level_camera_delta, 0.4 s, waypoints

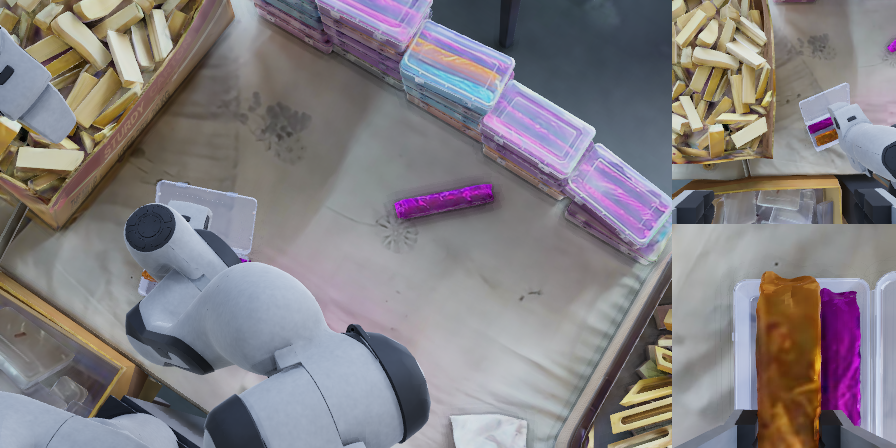R -238 1288 283, 2 100 -2, 21 1 98, 30. L -382 874 403, 0 100 1, 83 0 -56, 78. Camera 1355, 0 96 28, 100 0 0

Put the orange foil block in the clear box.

R495500502503499502496 L500500500500500500500
